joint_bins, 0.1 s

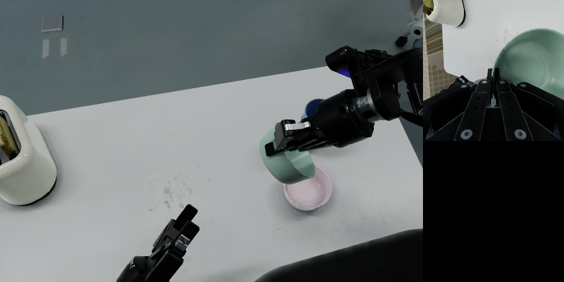R joints 110 -55 -13 97 2 43 -31, 357 -106 332, 18 62 -76, 4 -78 -62, 4. L joints -3 33 -34 -107 -102 -20 44, 277 47 314, 54 -73 43, 58 -5 -81, 87. Camera 87 60 914, 46 -10 -88, -21 -98 0

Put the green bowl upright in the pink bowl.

124 130 128 133 105 130 129 0 128 128 128 128 128 128 128 255
